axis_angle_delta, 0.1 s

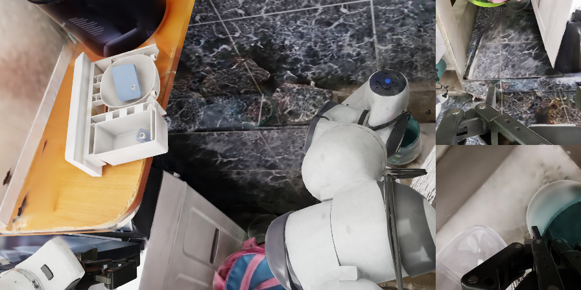R 675 -138 132, 7 8 -99, 71 -70 -1, 5. L 241 274 589, 46 1 -89, 1 100 2, 88. Camera 165 -197 1218, 39 41 -83, 17 -91 -37

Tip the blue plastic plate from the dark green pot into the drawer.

right position: 0.0 0.2 0.1; rotation: 0.60 0.80 -0.04 0.6; gripper: 3.8
left gripper: 8.8
